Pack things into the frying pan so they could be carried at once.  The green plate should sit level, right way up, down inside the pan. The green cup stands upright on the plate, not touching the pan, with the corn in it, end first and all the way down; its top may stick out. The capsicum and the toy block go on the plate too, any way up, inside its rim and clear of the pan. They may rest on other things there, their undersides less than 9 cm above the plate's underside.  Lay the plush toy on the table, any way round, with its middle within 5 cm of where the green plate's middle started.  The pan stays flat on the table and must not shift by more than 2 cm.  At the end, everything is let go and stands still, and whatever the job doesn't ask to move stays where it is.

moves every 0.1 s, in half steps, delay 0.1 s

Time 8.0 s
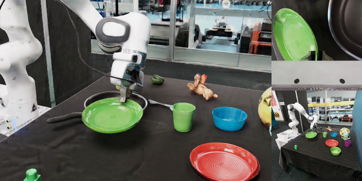C522 R490605494482588455466452419006e401505552

R486472674
R488478676506502500495
R490490678508502500495
R490502676508502500495
R489534650508502500495
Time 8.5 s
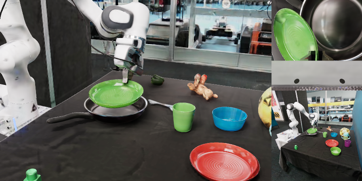C522 R491602526483587454466451420006e393503559

R488562622506502500495
R487580573506504502495
R492594540508504502495
R499590518508504502495
R504580508508502502495
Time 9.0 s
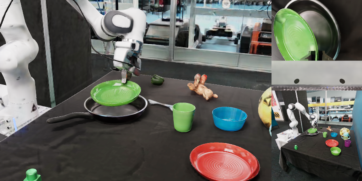C522 R489611544483587454465451420006e396503561

R506566502506502502495
R508554498
R506538496
R506526496
R506516496
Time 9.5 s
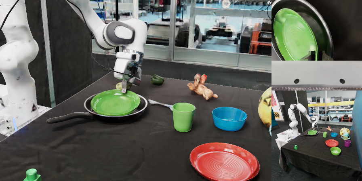C522 R489621545481588456465452419006e402505560

R506512496
R506510494
R506510494
R504510496
R502510498
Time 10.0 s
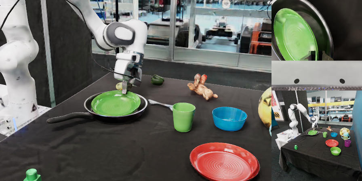C522 R490621545482588457464453419006e403505560

R502506502
R500502504
R500498504
hold
hold
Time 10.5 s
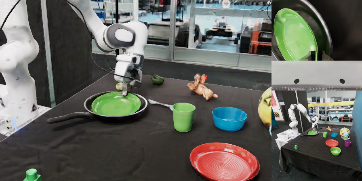C522 R490623545482588457465453419006e404505560

hold
hold
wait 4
R500496500500498500514
R500498500500498500513
R500498500500498500508
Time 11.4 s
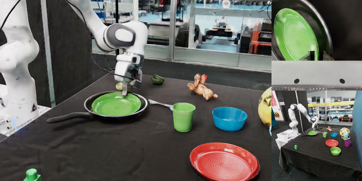C522 R490623545482588457465453419013e404505560

hold
hold
hold
R498476500
R498452500
R500410506504508498500
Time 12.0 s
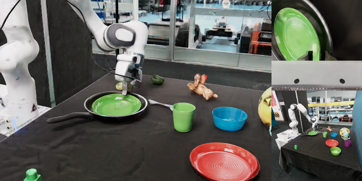C522 R491622545482589457466453418017e403505560

R499374512508516496500
R521380559520536491540
R545400602531552485540
R568450637535558482540
R585492656533562482529
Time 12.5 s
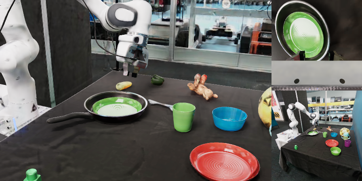C522 R496602551483593468450464421059e396504562

R592528663529562483515
R602550665527560485500
R610564663527560483500
R613568661527560481500
R603568645525556481500
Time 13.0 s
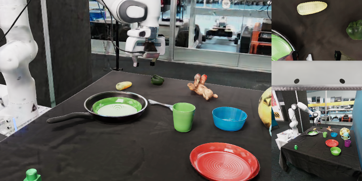C522 R511603579492599487422486439081e406506563

R592568632521554483500
R564566593517542489500
R541566562512530495500
R522550533510520500500
R513532519508516502500
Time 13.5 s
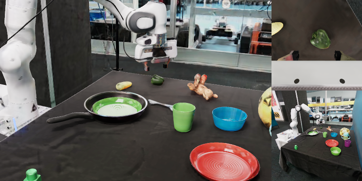C522 R524613597501600497410500457081e419511565

R509518514506512502500
R507512514506512502500
R507514514506512502500
R505516514506512502500
R505516512504508502500
